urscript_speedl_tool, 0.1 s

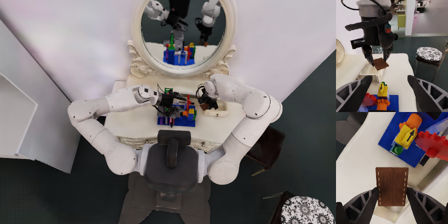R 254 1063 613, 0 100 8, -48 -7 88, 45. L 99 981 565, 90 43 -1, -3 5 -100, 61. Camera 1242, 1 88 47, 100 -1 0

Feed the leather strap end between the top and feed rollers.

speedl(in_tool([0.049, -0.004, -0.035, 0.07, 0.05, 0.35]), a=5) # right
rq_move(255) # right
speedl(in_tool([0.000, 0.000, 0.000, 0.00, 0.00, 0.00]), a=5) # left
rq_move(64) # left
